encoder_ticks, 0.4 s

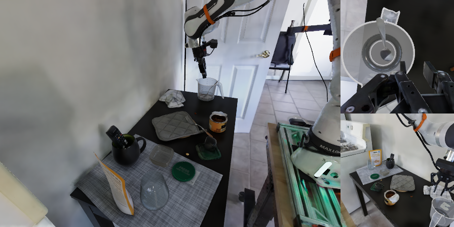R joints -35 28 2 -94 -11 110 -37, 499 -369 180, -28 -2 -96, -17 99 2, 28. Camera 309 569 530, 34 -76 -55, -92 -39 -3
1655,2371,2072,982,1923,3295,1622,28

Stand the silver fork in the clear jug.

1773,2287,2086,765,2013,3399,1940,28
